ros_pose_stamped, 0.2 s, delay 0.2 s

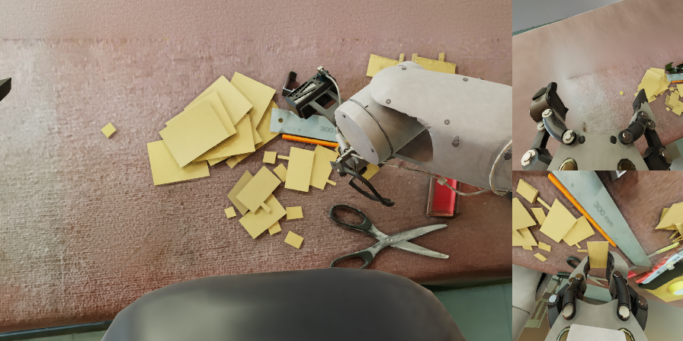R 381 -156 51, 2 -2 -100, 60 -80 2, 30. L 459 344 262, 81 -21 -55, -27 -96 -2, 121. Camera 184 3 928, 21 -1 -98, -3 -100 0
right_pose: {position: {x: 0.3814, y: -0.1561, z: 0.0507}, orientation: {x: 0.949, y: 0.314, z: 0.006, w: 0.011}}
right_gripper: {position: 0.0299}
left_pose: {position: {x: 0.4590, y: 0.3436, z: 0.2624}, orientation: {x: 0.871, y: -0.126, z: 0.471, w: 0.055}}
left_gripper: {position: 0.1206}

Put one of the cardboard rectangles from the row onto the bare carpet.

right_pose: {position: {x: 0.3745, y: -0.1318, z: 0.0508}, orientation: {x: 0.941, y: 0.337, z: 0.009, w: 0.012}}
right_gripper: {position: 0.0275}
